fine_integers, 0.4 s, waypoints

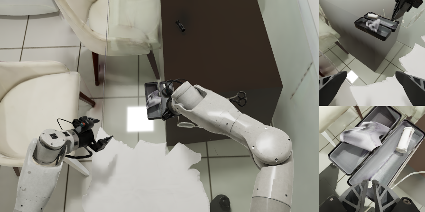R 545 -23 52, 25 25 -94, 70 -71 0, 10. L 448 242 115, 45 -54 -71, -77 -64 0, 82. Camera 72 13 1181, 40 1 -92, -3 -100 -2
54521,-2303,5193,-27448,-11189,-4906,973,44838,24155,11511,23878,-11188,9853,8240

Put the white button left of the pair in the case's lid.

54510,-2485,2957,-27441,-11264,-4811,548,44836,24156,11509,23878,-11186,9839,8240
